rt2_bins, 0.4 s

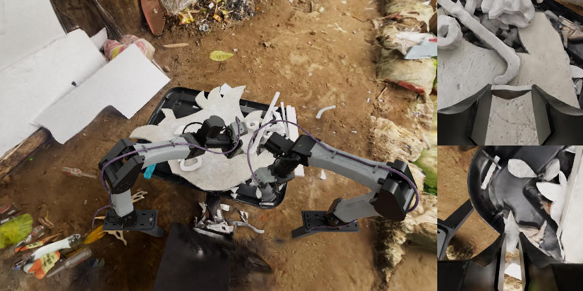R 131 -184 106, -23 29 -93, 88 48 -7, 16. L 278 -45 120, 24 -84 -48, -95 -30 5, 49. Camera -150 19 961, 46 3 -89, 1 -100 -2

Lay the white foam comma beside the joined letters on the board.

0 128 128 128 128 128 128 255 129 128 128 128 128 128 165
